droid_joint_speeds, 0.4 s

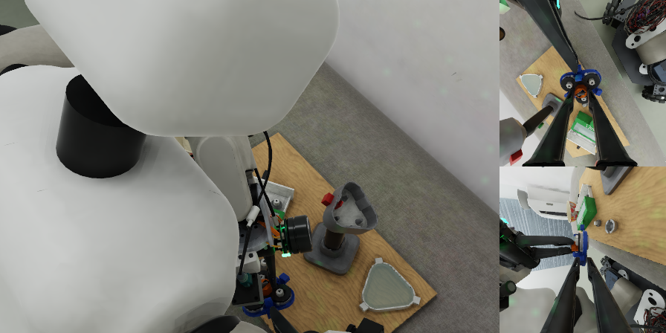R joints 6 -36 25 -8 93 15 40, 141 -76 96, 21 92 -33, 0 -34 -94, 7. L joints -85 10 -115 -10 -42 -8 43, 153 -30 107, 3 -34 -94, -81 54 -22, 17. Camera -46 -261 819, 34 44 -83, 79 -61 0

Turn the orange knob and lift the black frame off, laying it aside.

[0.00, 0.00, 0.00, 0.00, 0.00, 0.00, 0.00, 1.00, -0.09, -0.06, -0.09, 0.02, 0.46, -0.39, -0.22, 1.00]
